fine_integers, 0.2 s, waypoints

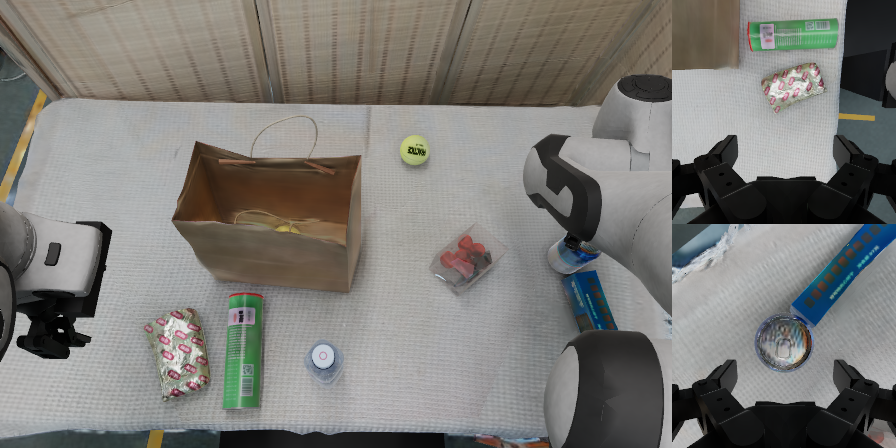R 536 -466 136, -18 -20 -96, -79 62 1, 85. L 340 296 335, 0 1 -100, -100 -1 0, 85. Camera 209 -13 906, 39 0 -92, 1 -100 1
53583,-46640,13562,12635,-25947,1555,8483,33955,29638,33477,-22239,22107,40,8470

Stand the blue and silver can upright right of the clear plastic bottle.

52612,-46828,13747,16206,-24003,2180,8500,33957,29622,33484,-22230,22109,44,8467
